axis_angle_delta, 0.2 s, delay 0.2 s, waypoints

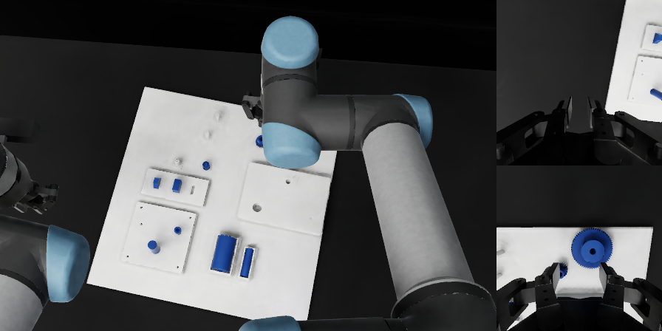R 671 -68 64, 0 0 -100, -14 -99 0, 48. L 470 311 165, 0 0 -100, 0 -100 0, 21. Camera 248 -43 1069, 32 2 -95, 8 -100 0

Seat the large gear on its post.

right position: 1.5 -2.1 -1.5; rotation: 0.14 -0.98 0.11 0.5; gripper: 4.8
left position: 0.0 0.0 0.0
